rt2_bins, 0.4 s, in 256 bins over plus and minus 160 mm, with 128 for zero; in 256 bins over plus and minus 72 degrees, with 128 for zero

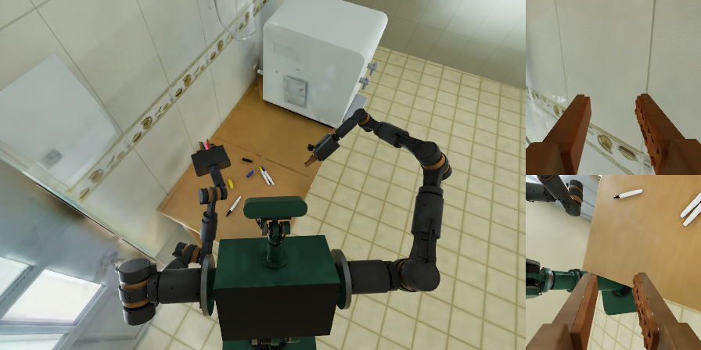R 475 -178 239, -39 69 -61, 73 -17 -66, 20. L 592 260 248, 94 33 -11, -33 94 -1, 25. Camera -119 46 1204, 49 -3 -87, -5 -100 1

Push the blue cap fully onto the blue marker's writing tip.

0 133 159 74 100 129 115 185 128 128 128 128 128 128 164
